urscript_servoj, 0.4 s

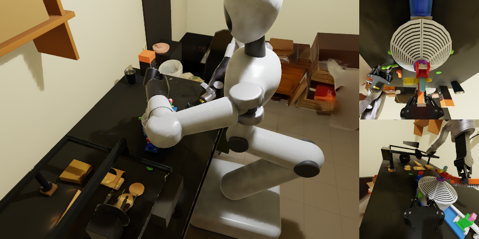R joints 42 65 -106 -114 26 -27 -21, 286 -37 102, 51 84 -17, 86 -49 17, 25. L joints -79 26 86 -88 131 -45 37, 424 -69 179, 2 -58 -82, 100 4 0, 19. Camera 44 879 976, 21 -69 -69, -96 -29 0
servoj([0.7345, 1.1407, -1.8512, -1.9969, 0.4616, -0.4689, -0.3587]) # right
rq_move(163) # right
servoj([-1.3871, 0.4573, 1.4947, -1.5303, 2.2797, -0.7850, 0.6523]) # left
rq_move(186) # left

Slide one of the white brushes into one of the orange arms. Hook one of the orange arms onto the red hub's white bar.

servoj([-1.5672, 0.2313, 1.6710, -1.3794, 2.2516, -0.9793, 0.7034]) # left
rq_move(255) # left
